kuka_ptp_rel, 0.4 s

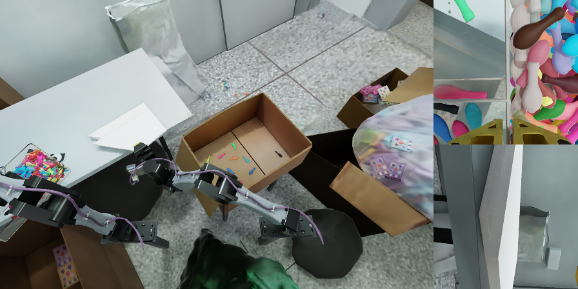R joints 68 157 109 37 30 -85, 336 291 43, 78 59 -18, 14 12 98, 93. L joints 72 97 91 -69 3 14, 122 652 196, 13 23 -96, 85 -53 -1, 2. Camera -127 -48 988, 46 0 -89, -3 -100 -2

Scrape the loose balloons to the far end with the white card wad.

R: PTP_REL {A1 -1.17, A2 5.70, A3 9.67, A4 -0.87, A5 -1.15, A6 -1.58}
L: PTP_REL {A1 0.00, A2 0.06, A3 0.00, A4 0.00, A5 0.00, A6 0.00}
L: GRIP(0.0)
